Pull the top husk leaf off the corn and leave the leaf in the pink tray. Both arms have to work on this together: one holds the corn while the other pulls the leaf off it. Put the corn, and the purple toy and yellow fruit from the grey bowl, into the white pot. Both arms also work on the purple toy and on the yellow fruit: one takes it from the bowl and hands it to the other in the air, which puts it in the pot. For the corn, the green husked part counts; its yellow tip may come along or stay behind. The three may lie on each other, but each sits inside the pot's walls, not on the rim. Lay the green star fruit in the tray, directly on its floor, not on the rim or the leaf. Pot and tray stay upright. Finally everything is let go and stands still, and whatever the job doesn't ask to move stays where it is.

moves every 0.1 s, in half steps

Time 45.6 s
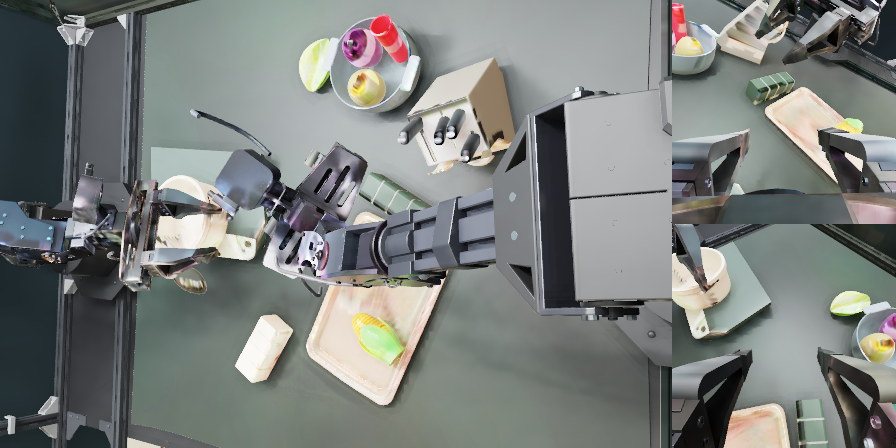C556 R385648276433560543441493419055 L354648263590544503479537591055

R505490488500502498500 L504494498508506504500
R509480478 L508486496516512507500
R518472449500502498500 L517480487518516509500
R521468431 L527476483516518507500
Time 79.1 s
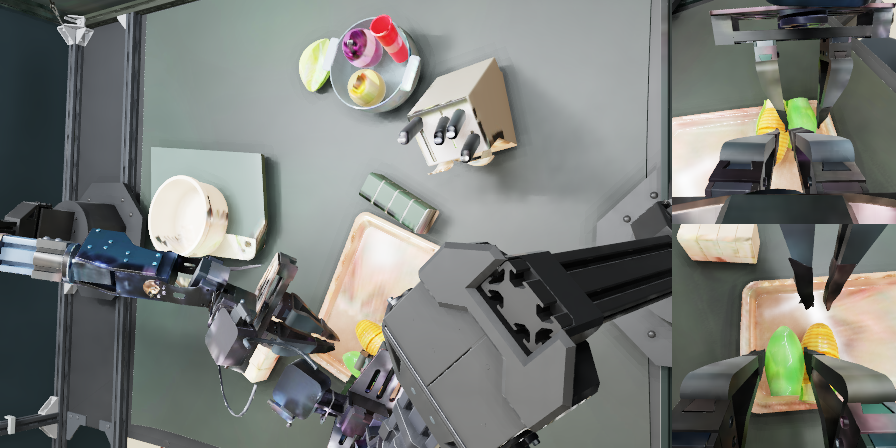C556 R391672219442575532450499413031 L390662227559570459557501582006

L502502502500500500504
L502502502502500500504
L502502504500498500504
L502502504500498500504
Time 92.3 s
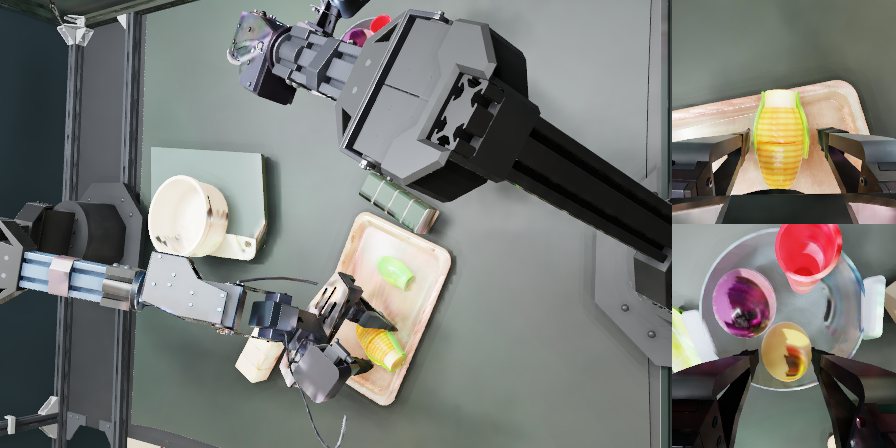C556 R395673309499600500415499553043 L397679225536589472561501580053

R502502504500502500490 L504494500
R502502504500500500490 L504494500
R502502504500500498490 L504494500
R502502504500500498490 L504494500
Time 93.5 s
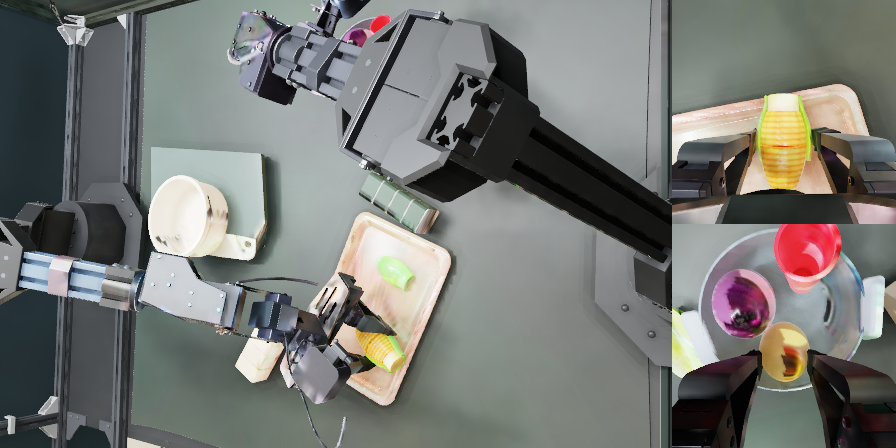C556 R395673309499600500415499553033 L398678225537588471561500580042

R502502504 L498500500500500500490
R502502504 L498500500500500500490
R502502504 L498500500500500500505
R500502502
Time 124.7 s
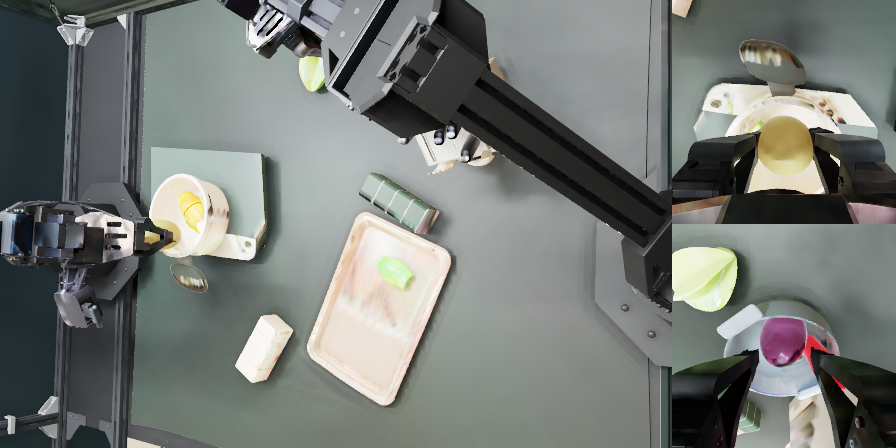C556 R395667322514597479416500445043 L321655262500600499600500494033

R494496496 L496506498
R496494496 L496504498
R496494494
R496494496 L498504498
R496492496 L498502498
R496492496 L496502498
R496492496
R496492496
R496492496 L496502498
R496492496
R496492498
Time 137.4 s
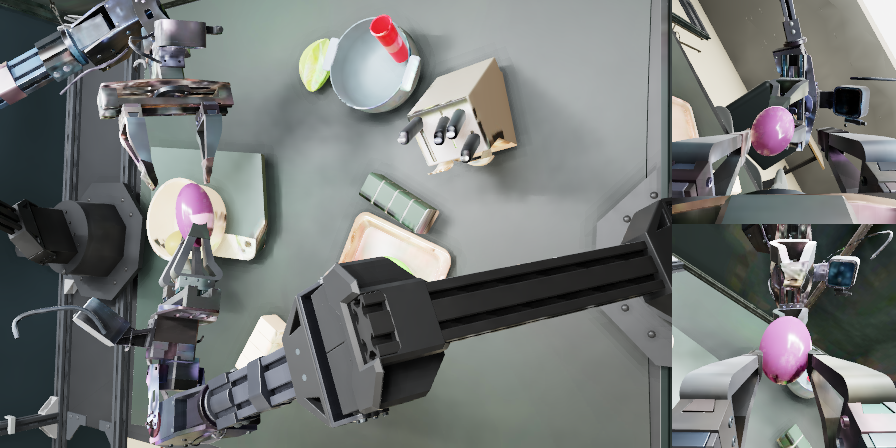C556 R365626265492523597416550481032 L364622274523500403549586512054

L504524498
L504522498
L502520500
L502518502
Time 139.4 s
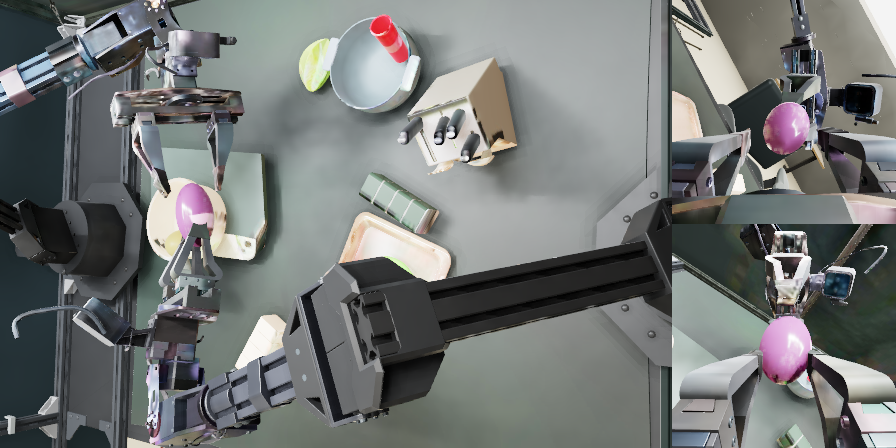C556 R365626265492523597416550481032 L365626271523500403548587511054

L503494482
L501490486
L501488486
L501488484
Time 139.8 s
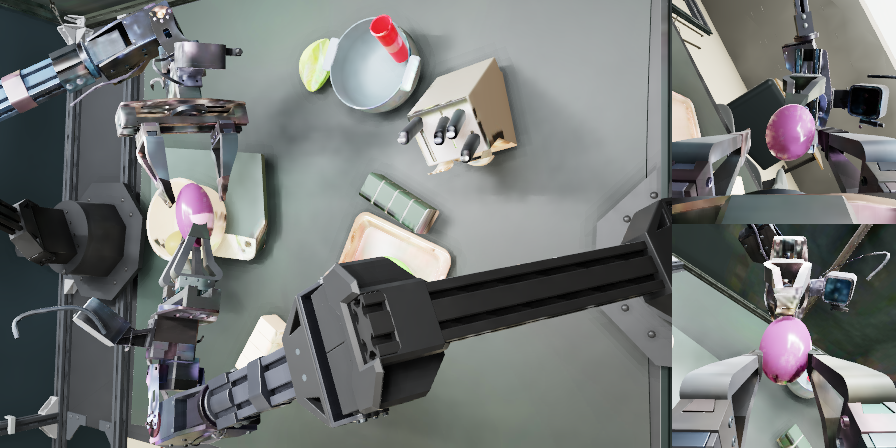C556 R365626265492523597416550481032 L365627269523500403547587511054

L501486482
L501486482
L501486488
L500486492
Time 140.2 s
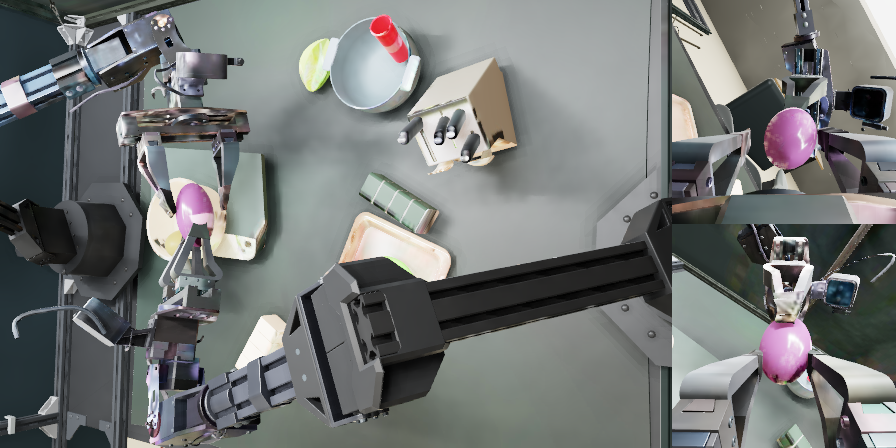C556 R365626265492523597416550481032 L366627266523500403547587511054

L498488496
L498486500500500498495
L498486500500500498495
L498486500502500496490
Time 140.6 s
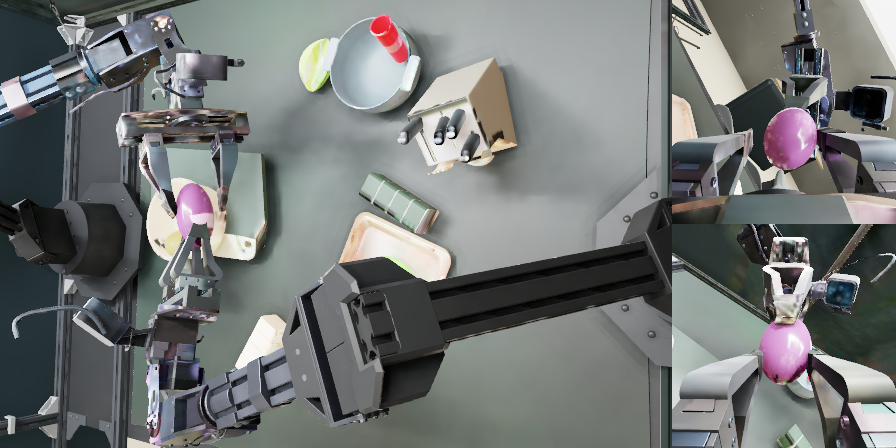C556 R365626265492523597416550481032 L366627266523500403547587511048

L498486500502500496490
L498486500502500498490
L498486500502500498490
L500488500502500498490
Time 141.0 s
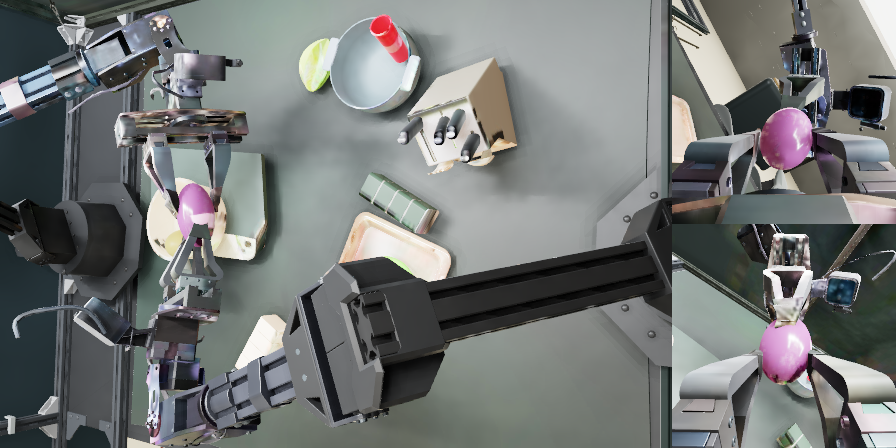C556 R365627265492523597416550481032 L366626266522499403548587510035

L500490500502498498490
L502492500502498498490
L500490500502498498495
L500490500502498498495
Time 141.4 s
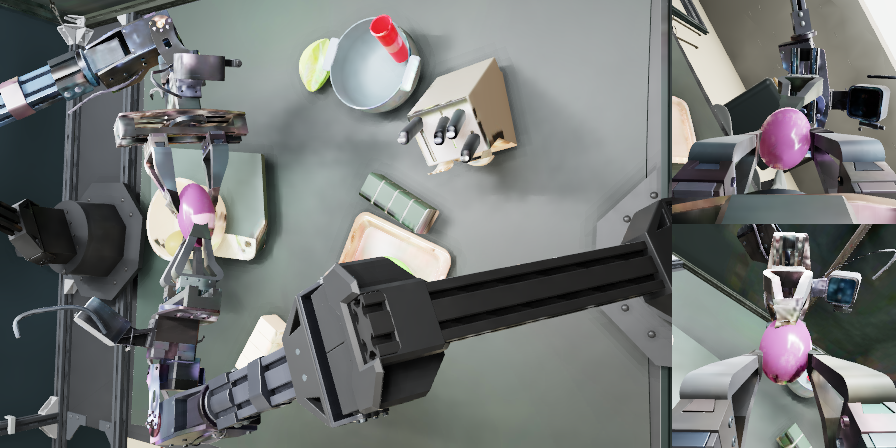C556 R365627265492523597416550481032 L366626266522499403548587510033

L500490500502498498495
L500492500502500498505
L500492500
L500492500
L500492500
L500494500
L500494500
L500494500
L500494500
L500492500
L502494500
L500494500
L500494500
L500496500
L500496500
R500500502500502500518 L500496500
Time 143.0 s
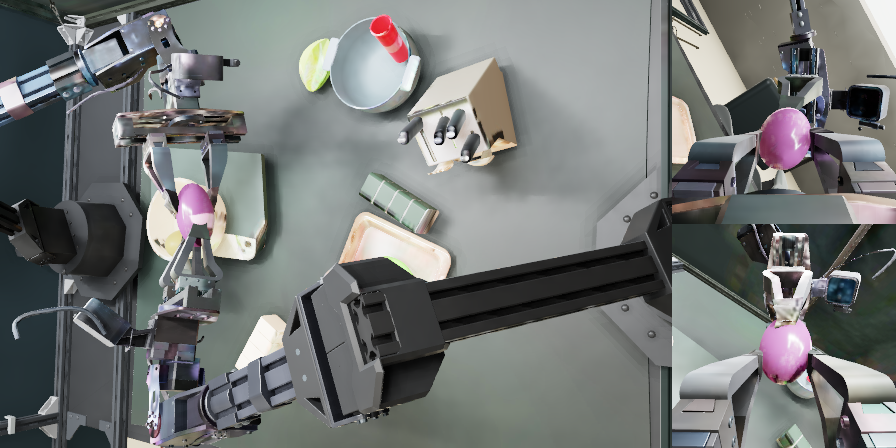C556 R365626265492523597416550481035 L366626266522500403548587511033

R500500502500500500518 L500496500
R500502500498500498512 L500494500
L500494500
L500496500
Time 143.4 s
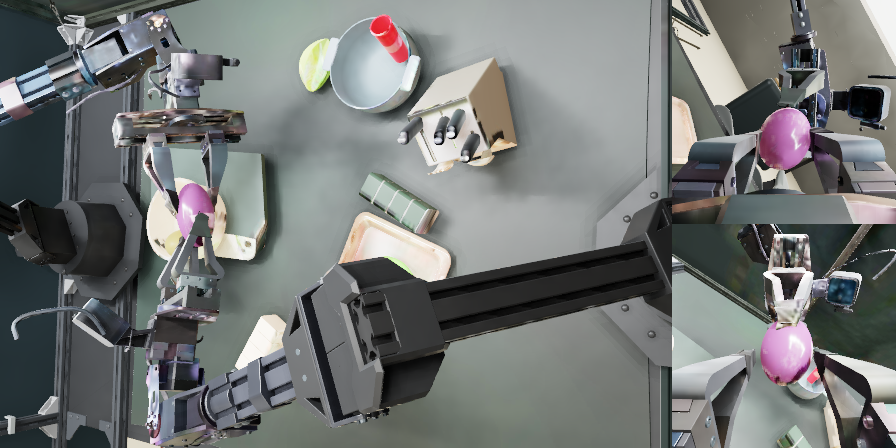C556 R365626265491523597416550481049 L366626266523500403548587511033

L500496500
L500496500
L500496500
L500496500
L500496500
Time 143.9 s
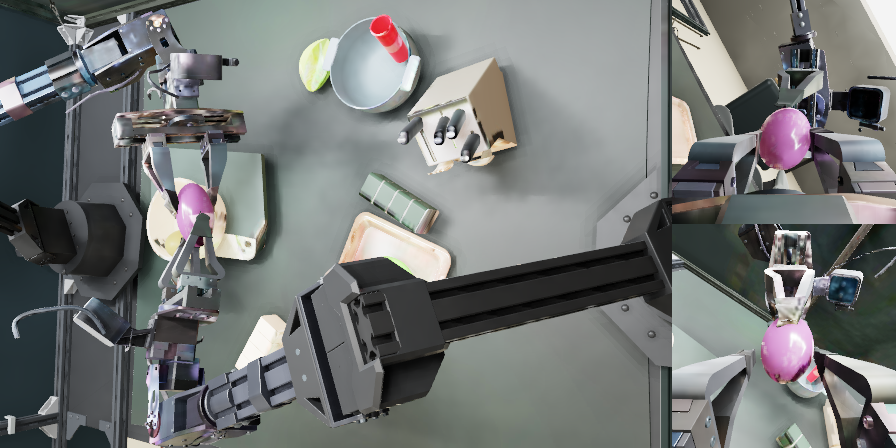C556 R365627265492524597416551480049 L366625266523500403548587511033

hold
R501496482
R502490464
R504490450 L495500522502500502500
R501492440 L490500547
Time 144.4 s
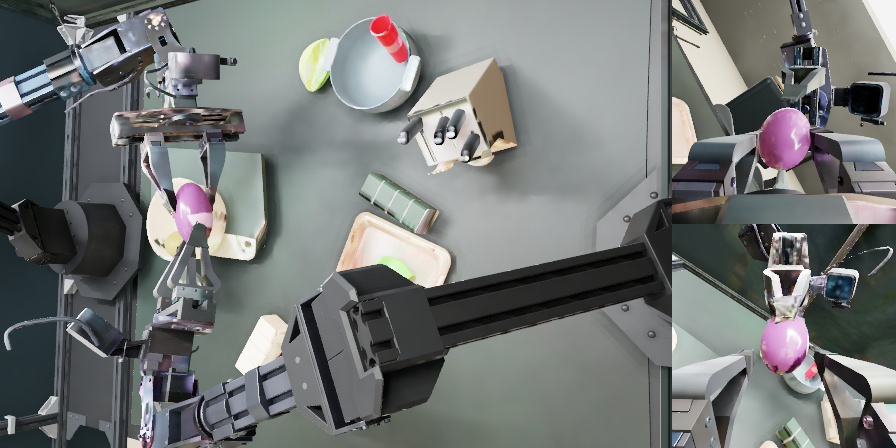C556 R366625261493524597416550481049 L365625267521501402549586511033

R502498456 L485502555518498505500
R501502476 L481508557530496509500
R499504488 L472506545539496510500
R500502492 L464502536543498510500
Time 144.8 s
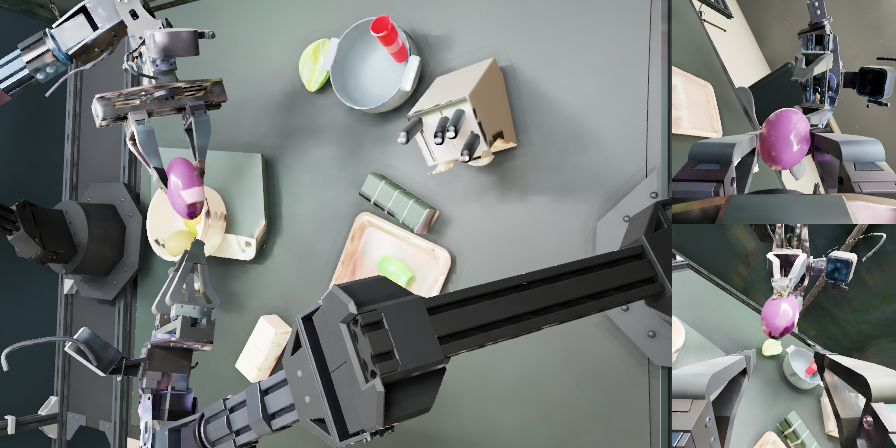C556 R366624257492524597416550481049 L361625274521519404546585527033

R501502482496506504500 L455504528543498510500
R505500474490512508500 L451504522545496510500
R507502480483520515500 L443508517543496512500
R508506490477524519500 L436512511543496514500
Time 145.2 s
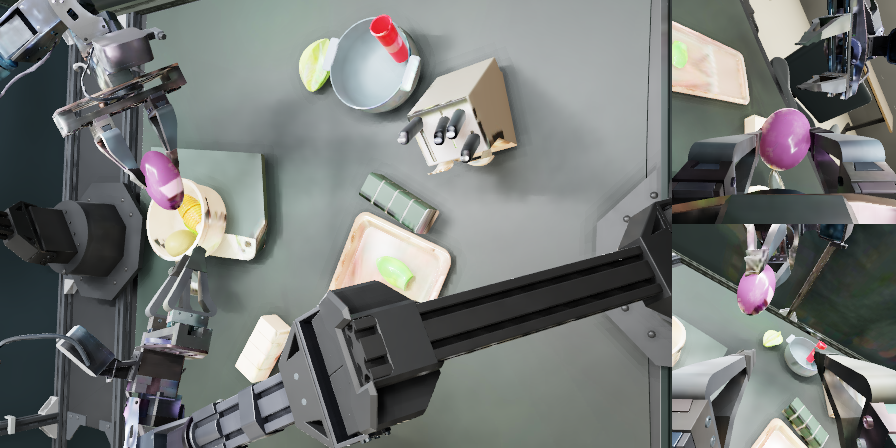C556 R366624255499531595411544485049 L352624277519545413543576549033

R509514516475526521505 L432516507541496514500
R510520542475528521505 L430516501541496514500
R509524566477528519500 L432518495539496512500
R510524578477526517500 L436522491537498512500
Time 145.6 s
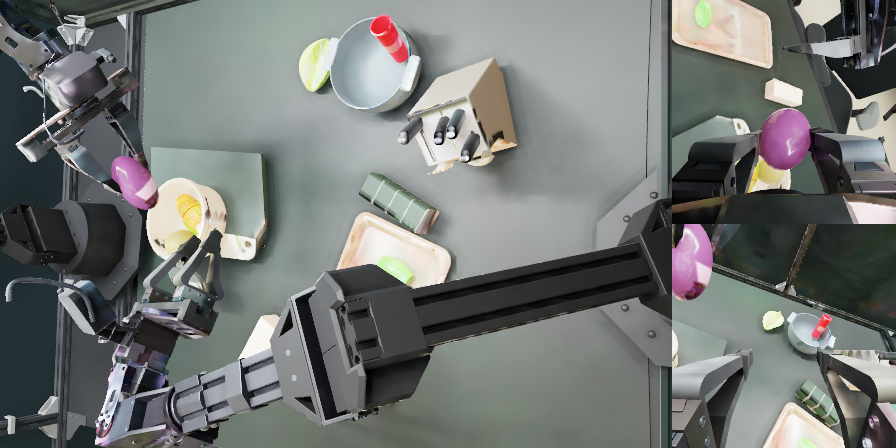C556 R368628263510545589405532494054 L340624276517567428538563568033

R509510562483518515500 L451522490527498511500
R509508560485516515500 L458524492525498511500
R509514564485516515500 L456524492525496513500
R509518570485518515500 L456524492527496513500
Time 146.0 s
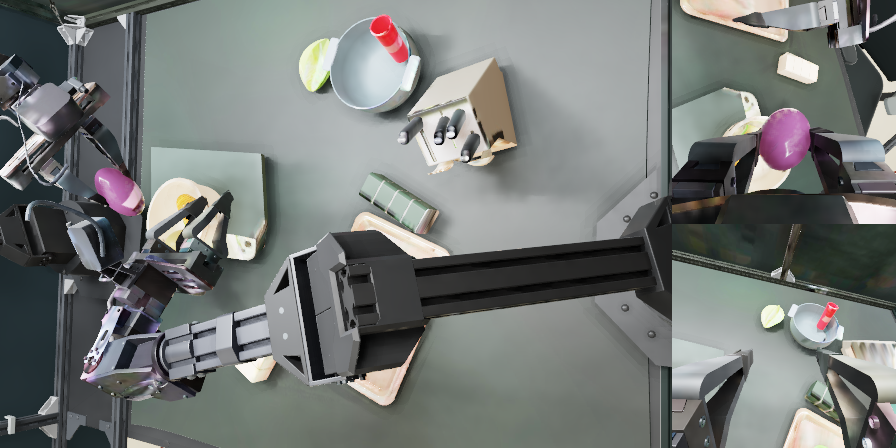C556 R368632274515555582403523502054 L332625274515579441536551578033

R512520578483518513500 L455528490527498511500
R512522578483518513500 L457530490527498511500
R511520574485518515500 L460530492527498513500
R509522572485518515500 L462532492527498513500
